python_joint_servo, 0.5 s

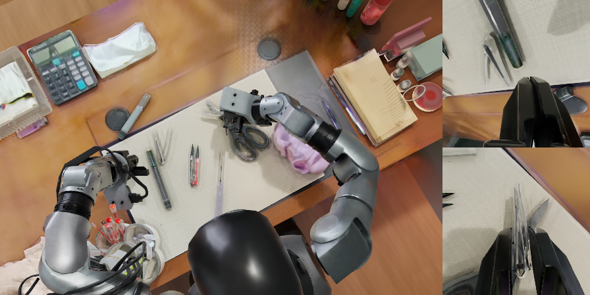R joints -46 -45 29 3 31 41 36, 339 -99 43, 42 58 -70, 80 -60 -2, 12. L joints -110 60 -117 15 57 -43 4, 322 132 58, 21 -31 -93, 40 89 -21, 0. Camera 107 15 944, 18 -8 -98, -42 -91 0
right.servo_j([-0.804, -0.790, 0.509, 0.053, 0.539, 0.714, 0.627])
right.gripper.move(0.012)
left.servo_j([-1.918, 1.045, -2.048, 0.265, 1.002, -0.753, 0.067])
left.gripper.move(0.000)

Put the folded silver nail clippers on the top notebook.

right.servo_j([-0.819, -0.802, 0.487, 0.040, 0.557, 0.722, 0.633])
right.gripper.move(0.000)
